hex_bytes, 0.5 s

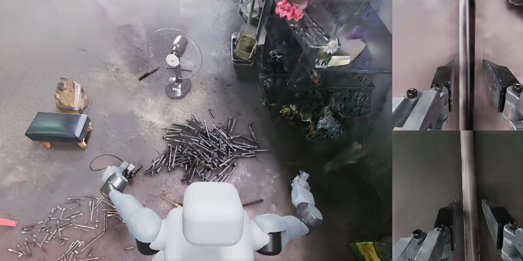R 727 1583 520, 31 86 40, 79 0 -61, 30. L -486 1584 574, 16 93 32, 79 7 -61, 29. Camera 1600, -1 85 52, 100 1 0

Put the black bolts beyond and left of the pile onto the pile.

7F17F683C8077FF7FFFFF8147F982E8038017F9FFF
